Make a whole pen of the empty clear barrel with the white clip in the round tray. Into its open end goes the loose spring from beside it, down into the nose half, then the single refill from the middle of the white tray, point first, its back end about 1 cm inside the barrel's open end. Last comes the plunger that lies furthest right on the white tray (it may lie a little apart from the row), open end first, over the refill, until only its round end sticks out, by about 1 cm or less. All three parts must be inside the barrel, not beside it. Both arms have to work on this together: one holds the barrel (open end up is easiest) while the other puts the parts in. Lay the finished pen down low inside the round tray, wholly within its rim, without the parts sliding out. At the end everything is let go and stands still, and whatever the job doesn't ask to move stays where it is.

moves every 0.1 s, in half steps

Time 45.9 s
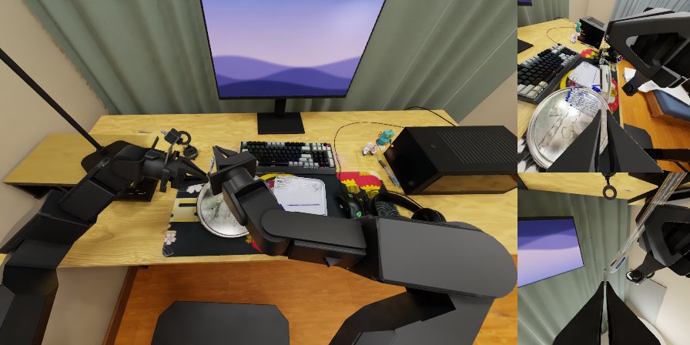C555 R473579324447502585415490448003e569568261 L467600316593538496511463408008e359611283

R492502494496498502500
R492502494492498506500
R496500496488498511500
R496500498487498513500
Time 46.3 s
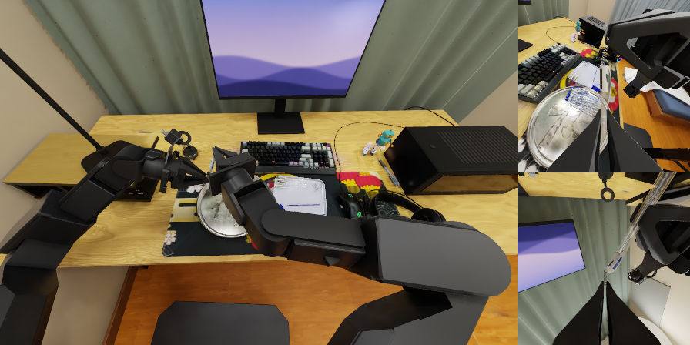C555 R473579324447504585416484448003e569569261 L467600316592538496511463408008e359611283

R498500502483500517500
R504502506481500519500
R504498508481500519500
R506498508481500519500
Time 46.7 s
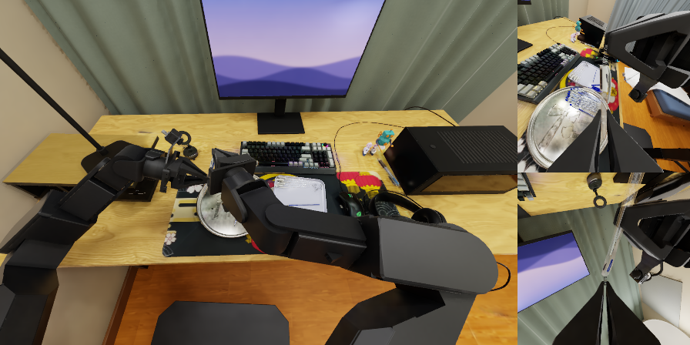C555 R473581324446509583419468451003e570573262 L467600316592538496511463408008e359611283

R506498508485502517500
R508500508485502515500
R506498508490500510500
R506492508496502506500
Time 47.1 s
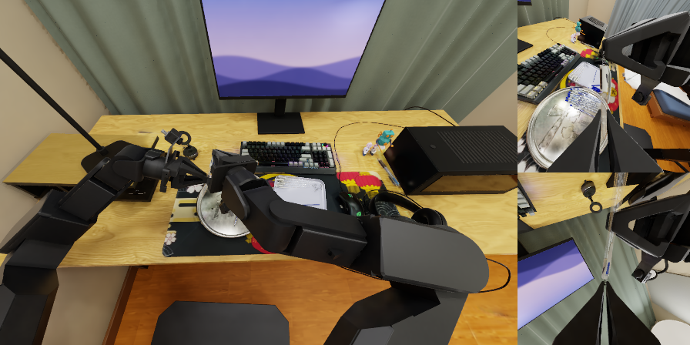C555 R473582324444512582422459453003e571576262 L467600316593538496511463408008e359611283

R506492506
R506492506
R506494506
R506494506
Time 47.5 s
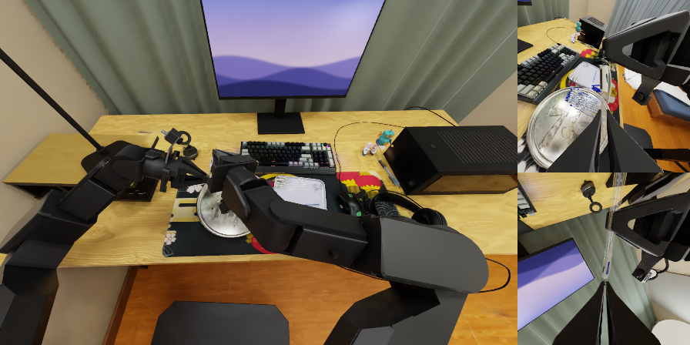C555 R473582324444512582422458453003e571576262 L467600316593538496511463408008e359611283

R504494506
R504494504
R502496502
hold
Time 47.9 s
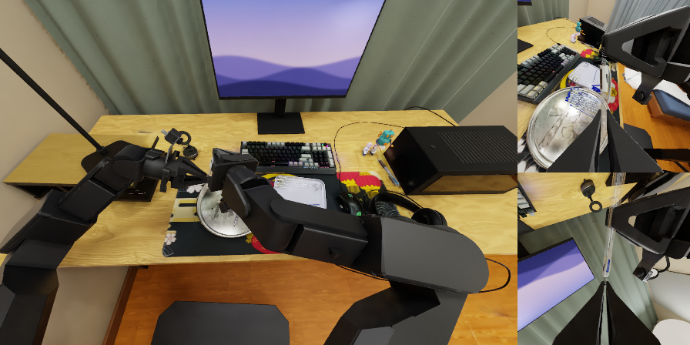C555 R473581324445512582422457454003e571576262 L467600316593538496511463408008e359611283

hold
hold
R502498502502500500521
R502498502502500500521
R502500500500500498514
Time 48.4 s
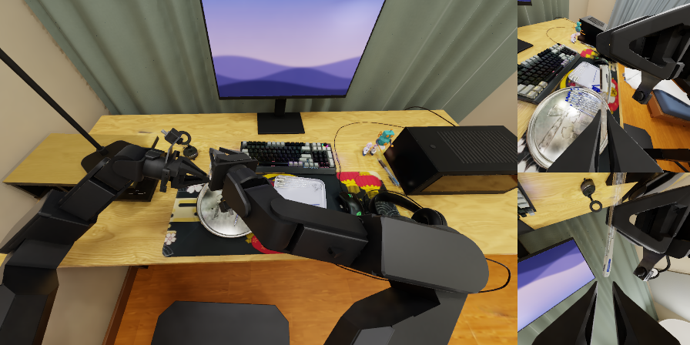C555 R473581325445512582422457454022e571576262 L467600316593538496511463408008e359611283

hold
R519496475498502500500
R538494452494506502500
R528488453
